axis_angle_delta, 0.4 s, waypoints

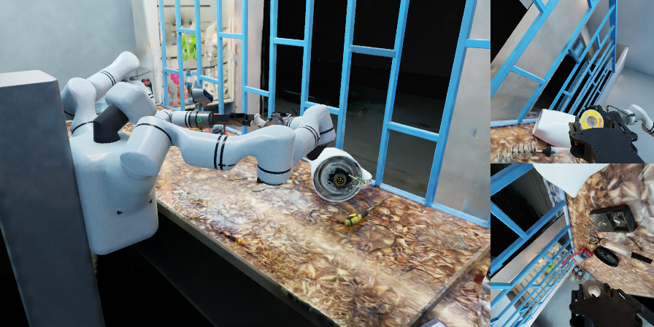R 465 -81 204, 33 91 -26, -74 7 -67, 45. L 452 -37 218, 51 -86 8, -76 -41 51, 58. Camera -335 -907 559, 60 70 -39, 76 -66 0

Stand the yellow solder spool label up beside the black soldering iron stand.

right position: 0.0 0.0 0.0; rotation: -0.68 -0.63 0.37 0.1; gripper: 0.0
left position: 0.4 -0.7 0.0; rotation: 0.72 0.69 0.09 0.4; gripper: 1.8
